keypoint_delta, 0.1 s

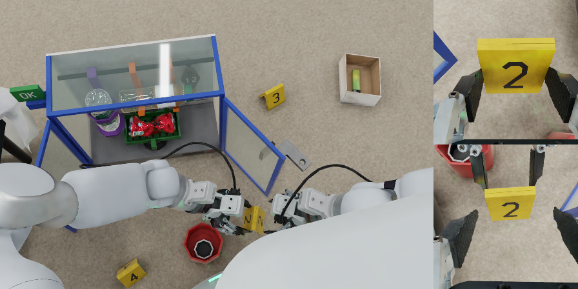R 121 1033 205, -52 85 13, 25 0 97, 74. L 82 1088 209, 71 69 -12, -18 1 -98, 58. Camera 1172, 0 94 35, 100 0 0

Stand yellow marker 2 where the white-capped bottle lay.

R543497514490501525529501521 L453493477527488577498488497
